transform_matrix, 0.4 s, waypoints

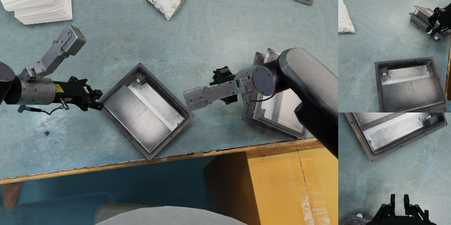R 482 -111 112, 26 30 -92, 83 41 37, 17. L 417 181 125, 33 -59 -74, -75 -64 18, 0. Camera 145 19 855, 32 -2 -95, 11 -99 6
right matrix: -0.491 0.833 0.256 0.482 0.859 0.414 0.303 -0.111 0.146 0.368 -0.918 0.112; gripper: 0.017
left matrix: 0.578 -0.746 0.330 0.417 -0.494 -0.642 -0.587 0.181 0.649 0.177 -0.740 0.125; gripper: 0.000

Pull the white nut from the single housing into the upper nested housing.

right matrix: -0.182 0.935 0.304 0.498 0.951 0.088 0.298 -0.268 0.252 0.343 -0.905 0.126; gripper: 0.000
left matrix: 0.572 -0.748 0.338 0.418 -0.488 -0.641 -0.593 0.181 0.660 0.174 -0.731 0.130
